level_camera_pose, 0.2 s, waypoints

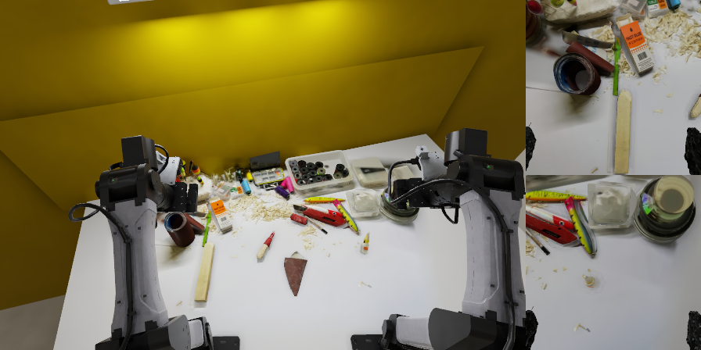R 355 557 402, -1 88 47, 100 1 1, 94. L -234 548 399, 0 87 49, 100 0 0, 94. Camera 855, -2 75 66, 100 3 0
R589639351499588547600501501094 L441637350500587549600500500094

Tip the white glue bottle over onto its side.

R589642351499590543600503496094
